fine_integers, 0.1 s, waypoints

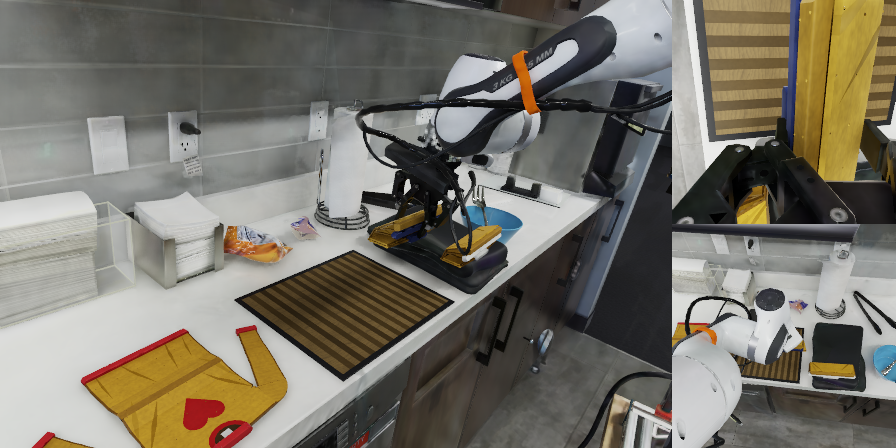R 542 -155 173, 22 -2 -98, 97 -10 22, 56. Camera 181 638 538, 52 -75 -41, -79 -60 11
54188,-15453,17334,22013,19897,2184,5576

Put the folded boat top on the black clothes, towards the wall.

58034,-23832,17334,21812,20309,2040,1592
